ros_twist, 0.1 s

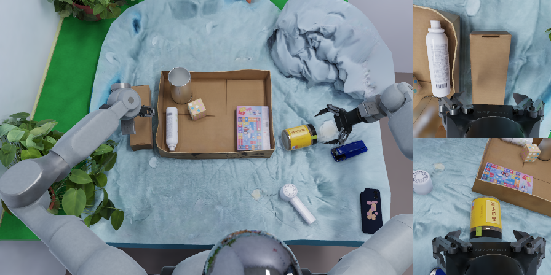R 547 -345 116, 2 59 -80, 94 25 21, 101. L 609 318 100, 33 3 -94, -9 100 0, 92. Camera 4 60 1302, 40 0 -92, 1 -100 0

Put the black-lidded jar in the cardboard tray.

right_twist: {linear: {x: 0.004, y: 0.075, z: -0.100}, angular: {x: 0.00, y: 0.00, z: 0.00}}
right_gripper: {position: 0.102}
left_twist: {linear: {x: 0.003, y: 0.002, z: 0.002}, angular: {x: 0.00, y: 0.00, z: 0.00}}
left_gripper: {position: 0.092}
